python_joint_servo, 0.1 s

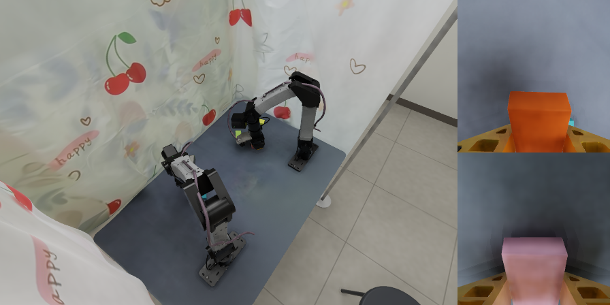R joints 26 99 55 -57 6 -25, 216 -217 13, -13 -17 -98, 78 -62 0, 30. L joints -18 92 60 -49 16 26, 283 174 73, 8 -31 -95, -71 -69 17, 29. Camera -150 456 919, 39 -47 -79, -77 -64 0
right.servo_j([0.460, 1.734, 0.961, -0.992, 0.096, -0.428])
right.gripper.move(0.030)
left.servo_j([-0.310, 1.606, 1.054, -0.847, 0.282, 0.448])
left.gripper.move(0.029)

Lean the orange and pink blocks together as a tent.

right.servo_j([0.460, 1.724, 0.968, -1.007, 0.096, -0.427])
right.gripper.move(0.023)
left.servo_j([-0.315, 1.581, 1.035, -0.831, 0.306, 0.458])
left.gripper.move(0.022)
